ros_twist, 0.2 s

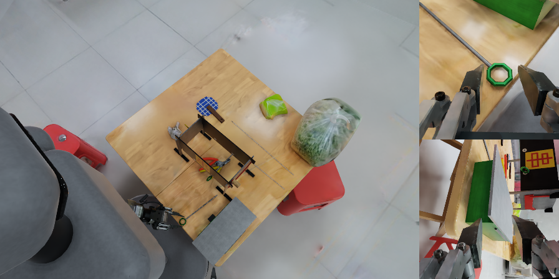R 115 -256 60, 70 67 -26, 19 18 97, 35. L 143 -35 19, 51 -62 -60, -78 -63 -1, 37. Camera 171 -177 1111, 26 28 -93, 73 -68 0

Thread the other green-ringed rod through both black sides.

right_twist: {linear: {x: 0.000, y: 0.000, z: 0.000}, angular: {x: 0.00, y: 0.00, z: 0.00}}
right_gripper: {position: 0.036}
left_twist: {linear: {x: -0.004, y: 0.001, z: -0.027}, angular: {x: 0.00, y: 0.00, z: 0.00}}
left_gripper: {position: 0.038}
